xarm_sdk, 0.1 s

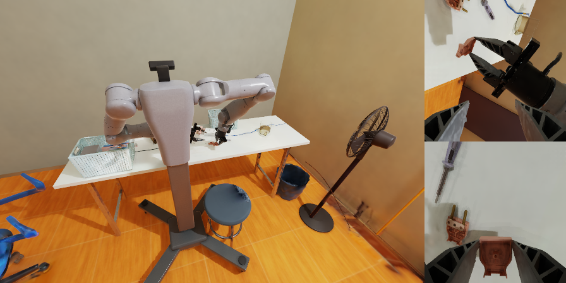R 216 -323 52, 23 13 -96, -95 -18 -25, 33. L 187 -219 146, -17 -92 -36, 30 -40 87, 48. Camera -785 19 783, 79 -24 -56, -28 -96 0
right.set_servo_cartesian([215.9, -323.3, 52.0, -165.5, 5.0, -78.1])
right.set_gripper_position(355)
left.set_servo_cartesian([187.3, -219.0, 146.1, 112.7, 19.9, -2.3])
left.set_gripper_position(525)

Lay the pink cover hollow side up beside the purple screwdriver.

right.set_servo_cartesian([224.0, -317.5, 42.7, -173.2, 2.4, -78.2])
right.set_gripper_position(272)
left.set_servo_cartesian([178.6, -208.9, 153.0, 113.0, 16.7, -3.7])
left.set_gripper_position(528)
